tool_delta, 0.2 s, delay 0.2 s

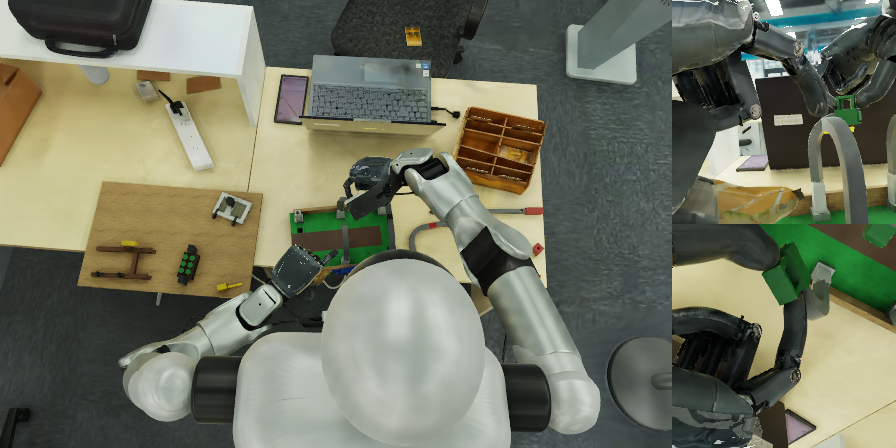R 50 1154 453, -25 89 -38, -85 -1 53, 19, tips 28 112 124, 18 138 134, 2 107 74, -19 110 78, -39 109 74. L -18 1179 312, 46 72 52, -35 68 -64, 52, tips 55 -103 120, 62 -161 129, 28 -105 67, 7 -114 72, -12 -119 68. Camera 1323, 0 94 33, 100 0 0

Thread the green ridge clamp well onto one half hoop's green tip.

R498499501499499500492t500500500i500500500 L500500500500500500506t500499500
